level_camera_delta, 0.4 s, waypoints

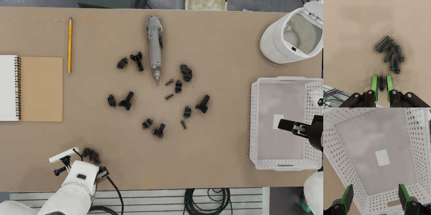R 424 676 -95, 0 100 0, 95 0 -30, 83. L -178 790 -252, 1 100 0, 88 -1 47, 16. Camera 803, 6 100 -5, 100 -6 0

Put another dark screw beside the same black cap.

R500500500500500500501 L499500500500500500485
